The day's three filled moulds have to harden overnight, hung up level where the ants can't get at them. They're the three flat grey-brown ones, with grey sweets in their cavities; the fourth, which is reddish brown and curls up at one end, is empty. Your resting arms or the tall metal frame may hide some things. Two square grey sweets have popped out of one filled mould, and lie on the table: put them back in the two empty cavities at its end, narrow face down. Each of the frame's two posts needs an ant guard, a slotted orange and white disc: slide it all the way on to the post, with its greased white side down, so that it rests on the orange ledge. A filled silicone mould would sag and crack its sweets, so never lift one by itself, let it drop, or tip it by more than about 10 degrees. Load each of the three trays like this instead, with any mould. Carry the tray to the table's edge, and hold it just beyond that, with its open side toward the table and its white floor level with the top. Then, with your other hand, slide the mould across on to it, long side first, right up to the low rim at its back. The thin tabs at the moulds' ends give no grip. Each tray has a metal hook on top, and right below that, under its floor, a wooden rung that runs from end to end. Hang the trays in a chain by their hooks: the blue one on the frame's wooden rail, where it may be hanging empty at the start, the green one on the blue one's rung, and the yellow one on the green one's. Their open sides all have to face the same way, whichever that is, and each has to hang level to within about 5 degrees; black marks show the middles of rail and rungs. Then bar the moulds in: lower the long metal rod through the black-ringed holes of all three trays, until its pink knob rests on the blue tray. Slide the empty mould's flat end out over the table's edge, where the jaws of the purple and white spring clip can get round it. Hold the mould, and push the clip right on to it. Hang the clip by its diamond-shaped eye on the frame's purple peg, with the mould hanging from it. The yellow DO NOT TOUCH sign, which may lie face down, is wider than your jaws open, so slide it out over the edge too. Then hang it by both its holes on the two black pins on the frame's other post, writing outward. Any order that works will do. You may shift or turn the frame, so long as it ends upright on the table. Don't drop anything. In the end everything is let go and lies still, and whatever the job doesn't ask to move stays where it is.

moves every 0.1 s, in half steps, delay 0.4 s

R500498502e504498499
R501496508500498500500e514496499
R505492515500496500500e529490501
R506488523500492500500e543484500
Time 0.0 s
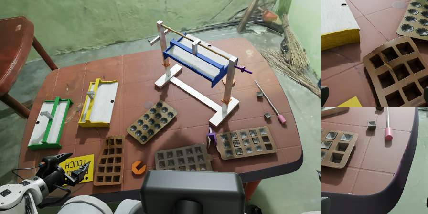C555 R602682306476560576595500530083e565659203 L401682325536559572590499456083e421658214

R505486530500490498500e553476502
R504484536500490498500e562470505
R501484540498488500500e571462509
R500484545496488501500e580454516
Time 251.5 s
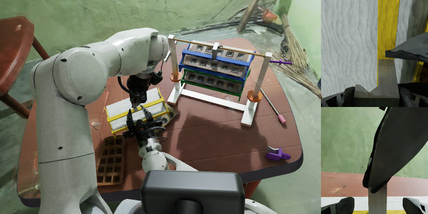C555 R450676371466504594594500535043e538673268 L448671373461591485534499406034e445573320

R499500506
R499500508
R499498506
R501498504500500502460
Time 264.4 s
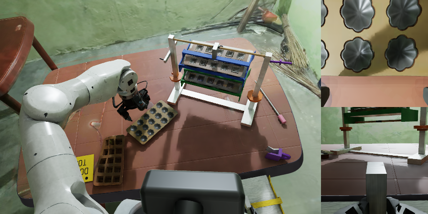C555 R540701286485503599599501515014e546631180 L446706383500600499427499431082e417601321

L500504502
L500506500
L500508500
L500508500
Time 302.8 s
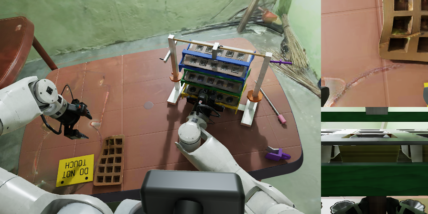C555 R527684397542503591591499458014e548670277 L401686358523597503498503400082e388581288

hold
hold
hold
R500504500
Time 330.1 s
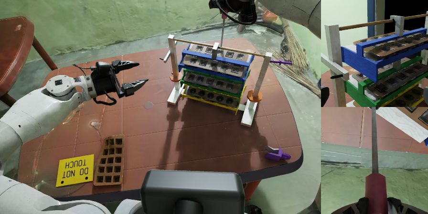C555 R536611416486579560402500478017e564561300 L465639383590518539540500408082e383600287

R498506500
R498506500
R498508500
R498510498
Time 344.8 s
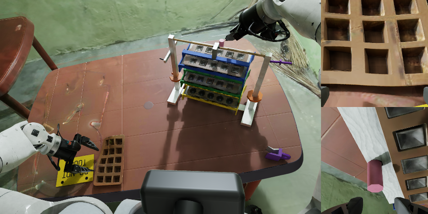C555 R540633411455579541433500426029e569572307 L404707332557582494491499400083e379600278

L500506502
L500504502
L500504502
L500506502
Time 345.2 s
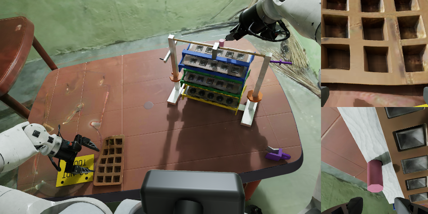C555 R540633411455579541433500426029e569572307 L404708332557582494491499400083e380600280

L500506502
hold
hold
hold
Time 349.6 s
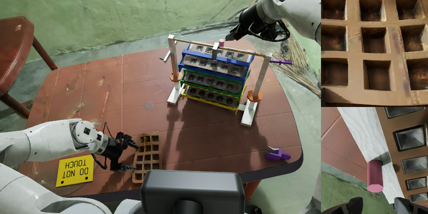C555 R540633411455579541433500426029e569572307 L447710333557582495491500400083e386595292

L530500497
L526500497
L526500497
L528500497
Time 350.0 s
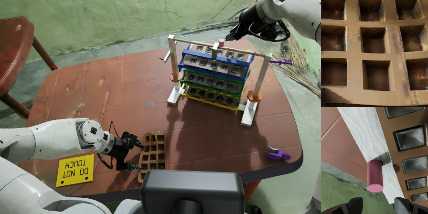C555 R540633411455579541433500426029e569572307 L452710333557582495491500400083e388595294

L530500497
L526500497
L526500497
L528500497
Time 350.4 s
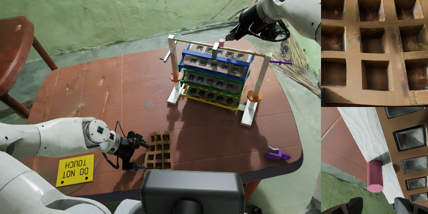C555 R540633411455579541433500426029e569572307 L457710333557582495491500400083e389595297

L530500497
L526500495
L526500495
L528500497
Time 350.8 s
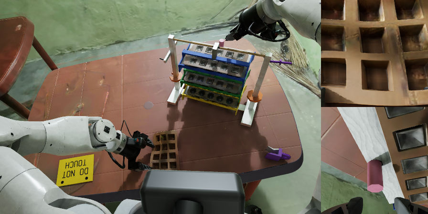C555 R540633411455579541433500426029e569572307 L463710333557582495491500400083e392595300

L530500497
L524500498
L524500498
L528500499
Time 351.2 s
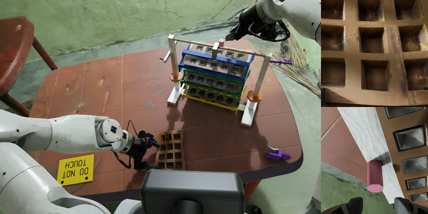C555 R540633411455579541433500426029e569572307 L469710333557582495491499400083e394595303

L528500497
L524500496
L514502497
L506500497
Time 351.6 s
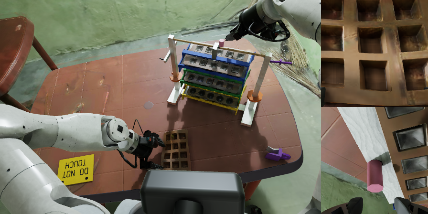C555 R540633411455579541433500426029e569572307 L474710333557582495491499400083e397595306

L496500499
L492500499
L492488499
L496476499
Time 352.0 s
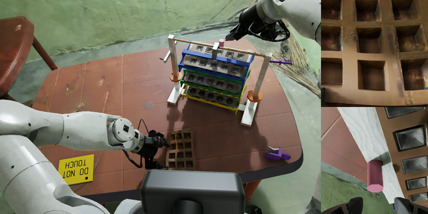C555 R540633411455579541433500426029e569572307 L478710333557582494491499400083e399596308

L498470500
L498470498
L498470498
L500470498
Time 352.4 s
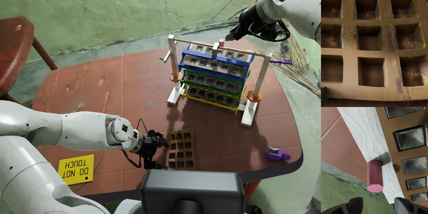C555 R540633411455579541433500426029e569572307 L477709333557582494491499400083e398595307

L500474498
L500486498
L498496498
hold
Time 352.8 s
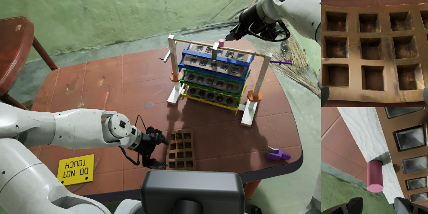C555 R540633411455579541433500426029e569572307 L477703333557582494491500400083e396592305

hold
hold
R522502498502500502500e515502495
R576504494508496501500e550510485
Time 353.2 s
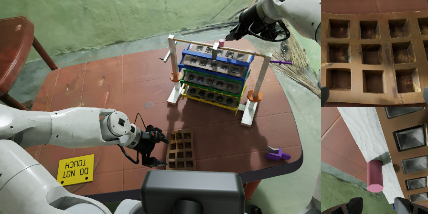C555 R540633411455579541433500426029e570572306 L477700333557582494491500400083e396590303

R641512480514494499500e588524468
R680524463516492499500e607534454
R683536444514490499500e606542444
R656540439512492498500e588540445
R600528455508496499500e556526459
R535510479e521510482
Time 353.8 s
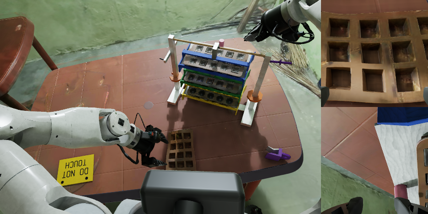C555 R555634410454577544435506424029e579574303 L477700333557582494491499400083e395590303

R501500496
hold
hold
hold
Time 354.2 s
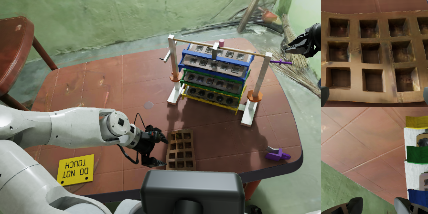C555 R588641399454575548440514421029e596581293 L477700333557582494491499400083e395590303

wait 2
R499504496498500498500e502498498
R503520483493502495500e505496493
R508540464486502492500e509494484
R510560443480500489500e514492477
R511574427477500486500e519490472
R508582409474500482500e522490463
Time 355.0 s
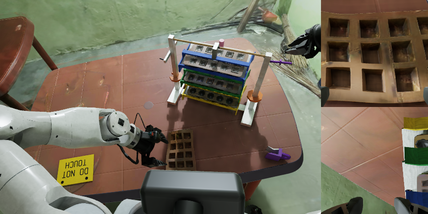C555 R587642397454575547441513421029e597581292 L477700333557582494491499400083e395590303

R505586393472498481500e525490459
R500586386472494481500e525494459
R494584379474490480500e525496457
R488578376478488480500e524498455
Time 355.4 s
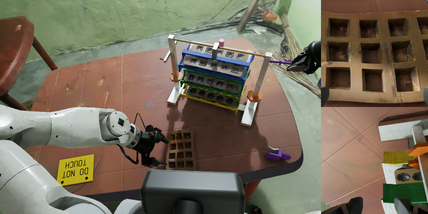C555 R589655385461585536441507419029e600580288 L477700333557582494491499400083e395590303

R482568379480486479500e524500453
R475558387485484482500e521502458
R471548398489482484500e519504460
R471540408491482485500e518506462
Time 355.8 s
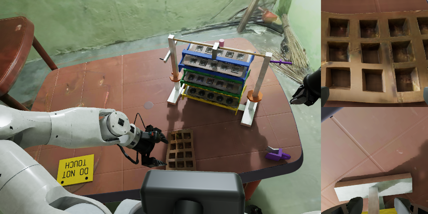C555 R589672362474595517446500416029e605579279 L477700333557582494491499400083e395590303

R470530424496484489500e515508469
R473522440498486490500e511508474
R478514457499490494500e509506482
R487508476500494498500e504504489
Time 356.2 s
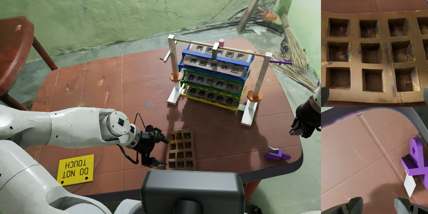C555 R585683340486599505456498410029e609579271 L477700333557582494491499400083e395590303

R498504490e501502496
hold
hold
hold
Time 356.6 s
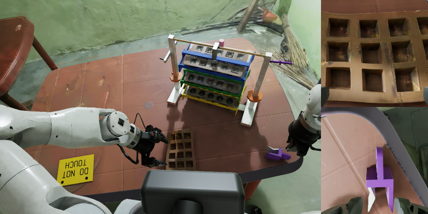C555 R580687329491600503464499407029e611580266 L477700333557582494491499400083e395590303

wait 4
R500512500500500498526
R498524500500500498526
R496530499500500500515
R498528500
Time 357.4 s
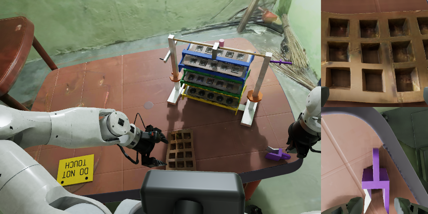C555 R580688329491600503465500406029e611581266 L477700333557582494491499400083e395590303

R496526501
R496524501
R498522500
R498520502
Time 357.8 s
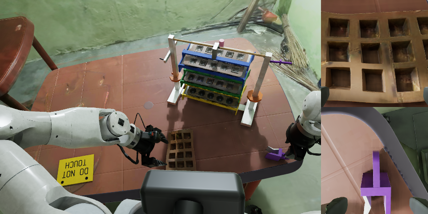C555 R580692328492600503465500406055e611582268 L477700333557582494491499400083e395590303

R498518502
R498514502
R498512502
R497512505
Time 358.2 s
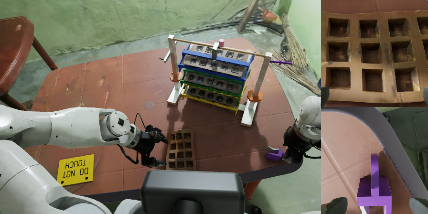C555 R579697328492600503464500407055e611584270 L477700333557582494491499400083e395590303

R496512503
R498510502
R498508502
R499508504
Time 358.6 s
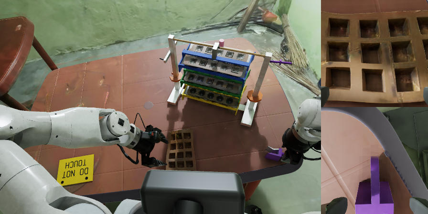C555 R579700328492600503464500407055e611585272 L477700333557582494491499400083e395590303

R499508504
R498506502
R498506502
R496506503
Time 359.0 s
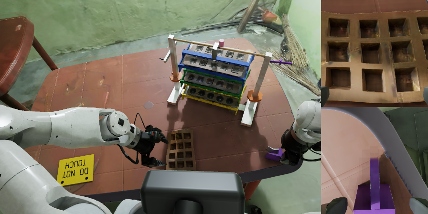C555 R579702328492600503464500407055e611586273 L477700333557582494491499400083e395590303

R499506504
R499506504
R498506502
R498506502
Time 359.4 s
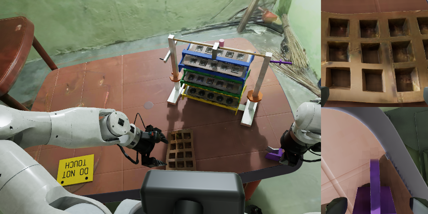C555 R579704328492600503464500407055e611587274 L477700333557582494491499400083e395590303

R498506502
R499506504
R497506505
R499502504
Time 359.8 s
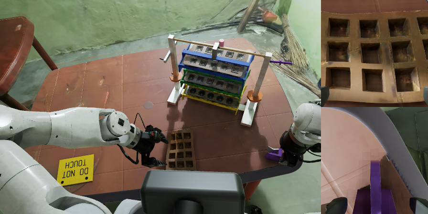C555 R579705328492600503464500407055e610587275 L477700333557582494491499400083e395590303

hold
hold
hold
R498500502500500500460
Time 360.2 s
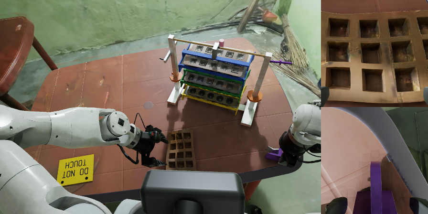C555 R579706328492600503464500407055e610588275 L477700333557582494491499400083e395590303

R498500502500500500460
R498500500500500500460
R500500500500500500469
R500500500500500500469
R500500500500500500469
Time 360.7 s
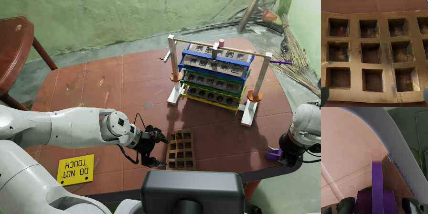C555 R578706329492600503465500407037e610588275 L477700333557582494491499400083e395590303

R500488500
R500476500
R500470500
R500470500
R500470498
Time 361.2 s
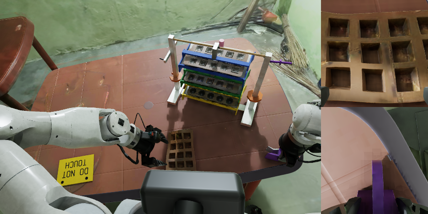C555 R578706329492600503465500406032e610588275 L477700333557582494491499400083e395590303

R498472498
R498486498
hold
hold
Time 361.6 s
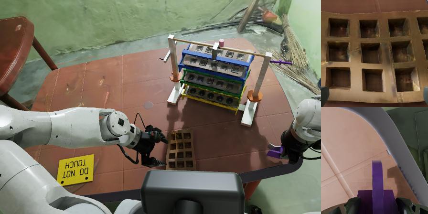C555 R579700329492600503465500406032e611585273 L477700333557582494491499400083e395590303

hold
hold
hold
hold
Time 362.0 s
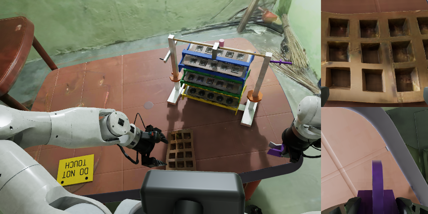C555 R578697329492600503465500406032e611584270 L477700333557582494491499400083e395590303

hold
R497500486497506507490e504502489
R486500456490524522490e516510463
R462498428481540540490e525522436
R435494424479544553490e526534428
R424486441481540552490e521538435
R441486466488526537490e513528457
R474492491497510515490e505512483
R494496501
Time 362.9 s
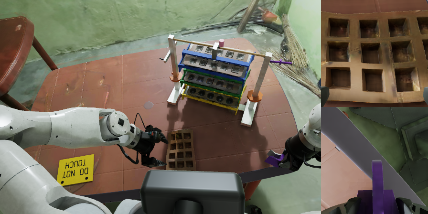C555 R573697318472596497448482416032e614587263 L477700333557582494491499400083e395590303

hold
hold
hold
R500502498498502502490e501506496
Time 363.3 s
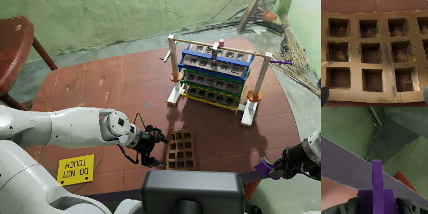C555 R563696312452588496442465427032e617592255 L477700333557582494491499400083e395590303

R499512486494512509490e505522483
R497530472487522519490e508544466
R486546456479532528490e510570453
R466556445474538537490e504590446
R437560434470538546490e496606444
R402558432467534553490e483622450
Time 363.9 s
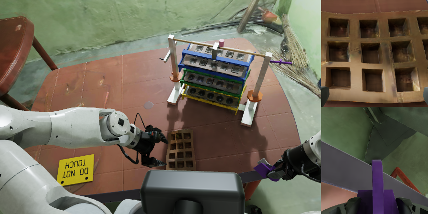C555 R563697310447585496440460431032e617596252 L477700333557582494491499400083e395590303

R379554428464530557490e470628457
R352540434464524559490e458628471
R337522442466516559490e446624483
R336502447470508556490e440612493
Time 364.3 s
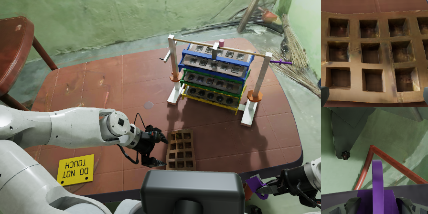C555 R555706300428569498440436453032e618611243 L477700333557582494491499400083e395590303

R347488453474502549490e439596501
R369480459479498540490e445576508
R401480469483496530490e455556510
R442488482491496518490e473532507
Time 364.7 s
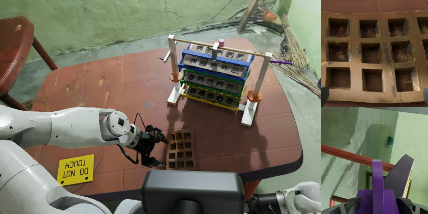C555 R521714286404528499473405485032e608639236 L477700333557582494491499400083e395590303

R479496494497498507490e489512504
hold
hold
hold
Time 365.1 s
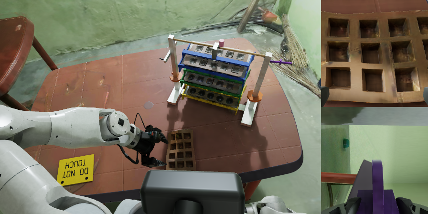C555 R497710278400501496499400498032e598654237 L477700333557582494491499400083e395590303

hold
L503498504502506502500e505498503
L511494514511520502500e517492515
L520490529519540505500e534486530
L525486538526558508500e550482540
L529482546531572513500e563480545
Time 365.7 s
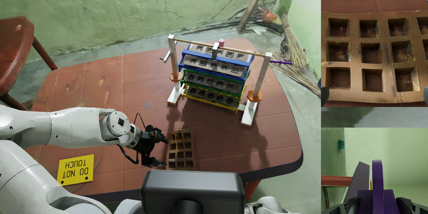C555 R496709278400499495501400499032e597655238 L477700333557582494490500400083e396590304

L529482550532582519500e576478547
L528482556533588524500e586480547
L526482562534586528500e589484543
L526480566532580531500e588488535
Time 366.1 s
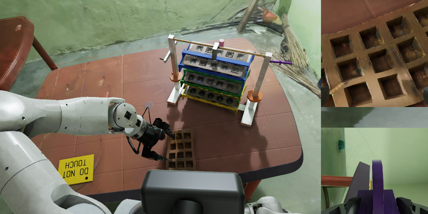C555 R496709278400499495501400499032e597655238 L481698338550586488457513411083e404587310

L526476566530572533500e582492528
L525474560528560530500e571494520
L523478549520544523500e555496512
L514486530513524514500e534500506
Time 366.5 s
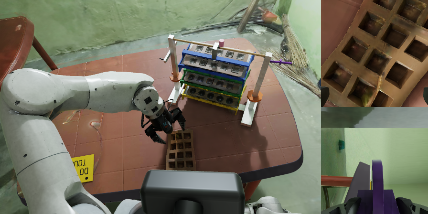C555 R496710278400499495501400499032e597655238 L486694349523596486410516459083e420583318

L506494513505508505500e513500502
hold
hold
L504502497
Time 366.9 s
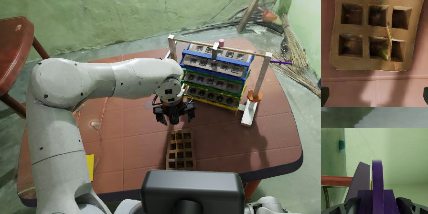C555 R496710278400499495501400499032e597655238 L490689360501600499400501498083e433582322

L504502497
hold
hold
hold
L500512502500500500474
